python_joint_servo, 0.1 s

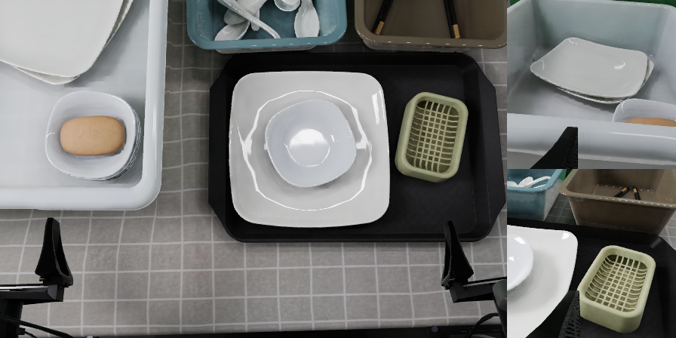R joints 5 0 -1 -1 22 -1, 175 -281 154, 95 9 -30, 11 -99 5, 100. L joints 1 1 -2 -10 16 6, 182 295 176, 98 -1 -20, 1 -100 6, 100. Camera 133 11 782, 19 0 -98, -3 -100 0
right.servo_j([0.091, 0.005, -0.016, -0.020, 0.379, -0.016])
right.gripper.move(0.100)
left.servo_j([0.012, 0.019, -0.029, -0.168, 0.278, 0.101])
left.gripper.move(0.100)

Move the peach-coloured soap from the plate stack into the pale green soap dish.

left.servo_j([-0.014, 0.111, -0.081, -0.154, 0.283, 0.125])
